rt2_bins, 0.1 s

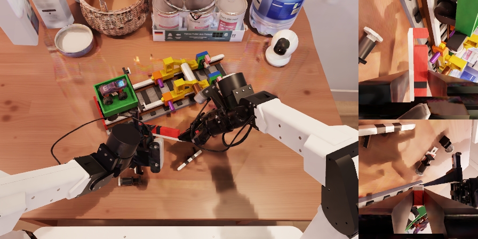R 298 -28 93, -8 77 -63, -69 42 60, 14. L 318 54 74, 70 -41 -59, 65 3 76, 26. Camera 3 -4 784, 45 -2 -90, 2 -100 3

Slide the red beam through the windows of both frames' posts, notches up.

0 128 128 128 128 128 128 250 128 128 128 128 128 128 210
